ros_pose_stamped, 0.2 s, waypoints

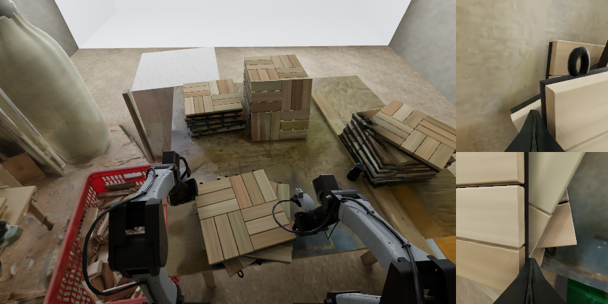R 233 -150 95, 8 40 -91, 28 -89 -36, 0. L 364 208 76, 23 -29 -93, 19 -92 33, 0. Camera -69 63 825, 66 1 -75, 1 -100 -1
right_pose: {position: {x: 0.2333, y: -0.1497, z: 0.0952}, orientation: {x: -0.969, y: -0.130, z: -0.069, w: 0.197}}
right_gripper: {position: 0.0000}
left_pose: {position: {x: 0.3644, y: 0.2081, z: 0.0760}, orientation: {x: 0.976, y: 0.113, z: 0.100, w: 0.160}}
left_gripper: {position: 0.0000}

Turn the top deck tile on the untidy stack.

right_pose: {position: {x: 0.2113, y: -0.1436, z: 0.0990}, orientation: {x: -0.978, y: -0.019, z: -0.090, w: 0.187}}
left_pose: {position: {x: 0.3974, y: 0.1815, z: 0.0838}, orientation: {x: 0.979, y: 0.009, z: 0.091, w: 0.182}}
